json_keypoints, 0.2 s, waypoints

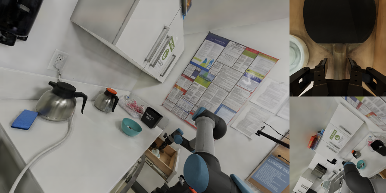R 598 -467 -132, 20 13 -97, 54 -84 0, 40. Camera 55 654 433, 71 -69 -15, -53 -66 52
{"arm": {"points": [573.8, -482.1, -15.9, 582.2, -441.7, -132.5, 614.2, -492.2, -132.3]}}

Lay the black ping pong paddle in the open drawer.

{"arm": {"points": [573.3, -481.0, -22.0, 591.4, -456.7, -138.5, 602.3, -473.8, -138.7]}}
